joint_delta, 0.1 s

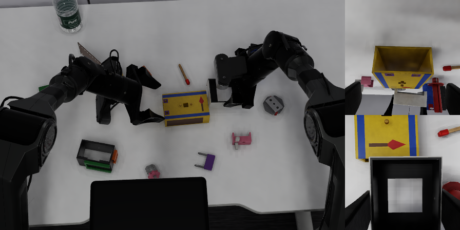R joints 11 120 -83 28 53 -99, 405 -145 61, 6 43 -90, 100 2 7, 65. L joints -18 122 -77 -62 49 -70, 381 27 63, 4 -71 -70, 100 6 0, 84. Camera -193 17 1144, 45 -2 -89, -5 -100 0

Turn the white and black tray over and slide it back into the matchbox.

R494502509478507503489 L500500500500500500501
